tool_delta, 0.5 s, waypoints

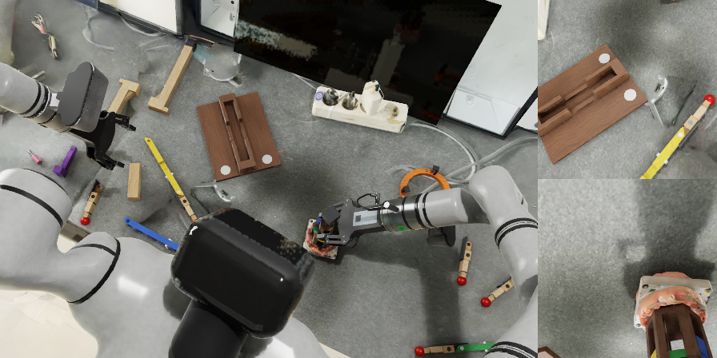R 110 911 274, -69 71 9, -13 0 -99, 36. L -274 834 409, 38 92 10, -26 21 -94, 66. Camera 1013, 0 93 38, 100 0 0

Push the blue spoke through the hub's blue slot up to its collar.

R500500500500500500501 L483581463470491517500
